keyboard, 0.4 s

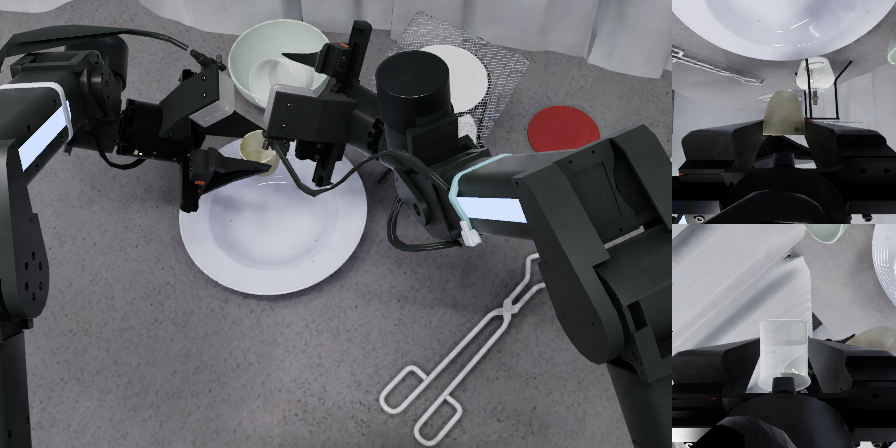R -79 666 549, -73 20 65, -28 78 -56, 46. L -116 721 498, 89 45 9, -9 -1 100, 41. Camera 877, -4 87 49, 100 4 0

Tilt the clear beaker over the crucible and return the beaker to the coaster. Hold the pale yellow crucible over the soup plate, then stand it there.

R> a6 r3 s4 i13 q3 l9 x46 L> x41
